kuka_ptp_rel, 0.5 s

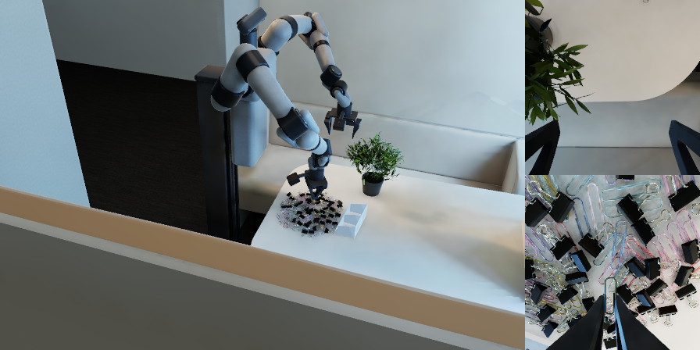R joints -59 21 -104 -93 -64 -28 -45, 297 -13 51, 0 1 -100, -49 87 1, 9. L joints -53 74 -75 -141 -8 59 -58, 341 192 224, -2 2 -100, -100 -3 2, 89. Torso joints 680. Base. Camera 642 -1595 1248, -27 78 -56, 94 33 0

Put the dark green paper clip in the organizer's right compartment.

R: PTP_REL {A1 -0.60, A2 0.68, A3 0.33, A4 0.03, A5 0.17, A6 -1.61, A7 0.14}
R: GRIP(6.8)
